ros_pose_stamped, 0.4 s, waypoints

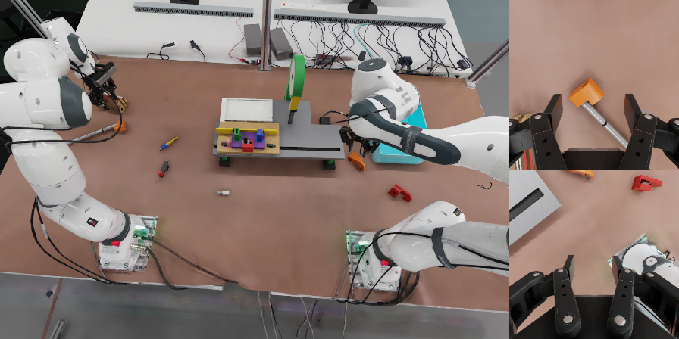R 296 -371 298, -21 -23 -95, -50 -81 31, 48. L 524 660 194, -22 -14 -97, -96 22 19, 65. Camera -163 -22 1113, 41 2 -91, 7 -100 1
right_pose: {position: {x: 0.2956, y: -0.3706, z: 0.2982}, orientation: {x: 0.949, y: -0.275, z: -0.070, w: 0.140}}
right_gripper: {position: 0.0482}
left_pose: {position: {x: 0.5243, y: 0.6601, z: 0.1940}, orientation: {x: 0.625, y: -0.769, z: -0.015, w: 0.131}}
left_gripper: {position: 0.0649}

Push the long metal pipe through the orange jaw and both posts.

right_pose: {position: {x: 0.3080, y: -0.4901, z: 0.2585}, orientation: {x: 0.831, y: -0.528, z: -0.033, w: 0.174}}
right_gripper: {position: 0.0479}
left_pose: {position: {x: 0.5288, y: 0.6961, z: 0.1312}, orientation: {x: 0.416, y: -0.897, z: 0.023, w: 0.144}}
left_gripper: {position: 0.0645}
